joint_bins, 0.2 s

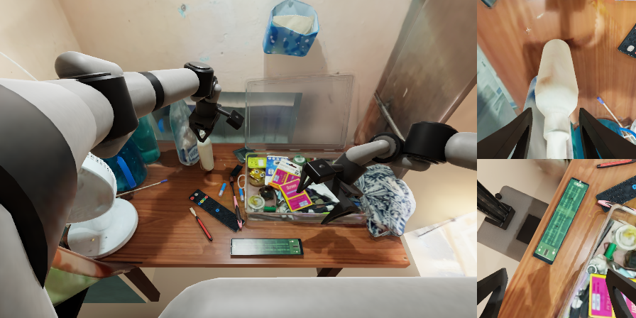R joints -40 72 -57 -121 9 0 -64, 366 -111 163, -24 52 -82, 91 42 0, 89. L joints -64 15 -64 -50 -23 12 -74, 630 163 148, 4 15 -99, -97 25 0, 42. Torso joints 705. Base. Camera 65 61 619, 70 -1 -72, -1 -100 0

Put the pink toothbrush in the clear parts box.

128 128 128 128 128 128 128 253 118 136 123 110 137 131 123 122 128 128 128 128
